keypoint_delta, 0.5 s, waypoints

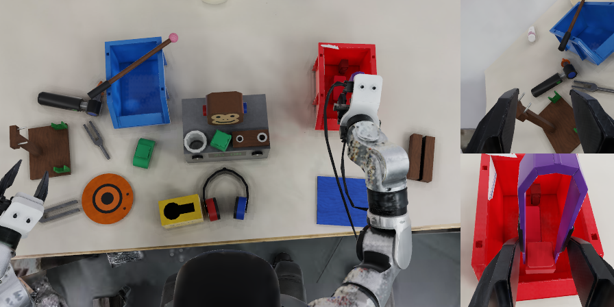R 238 820 331, 10 64 76, 99 -4 -11, 34. L -335 737 167, 16 26 95, 74 61 -29, 42. Camera 922, 0 97 26, 100 0 0

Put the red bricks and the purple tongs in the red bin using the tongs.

R500530512511500499489500501 L500499501503503499496498501
